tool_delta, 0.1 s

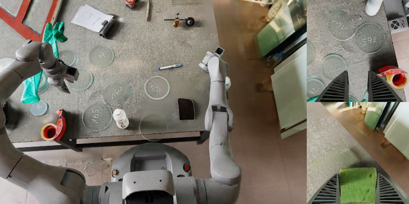R 349 1346 680, 27 89 37, 81 -1 -58, 86. L -411 1129 465, 0 100 0, -20 0 -98, 47. Camera 1366, 0 95 32, 100 0 0

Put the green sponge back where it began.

R500500500500500500524 L500500500500500500499
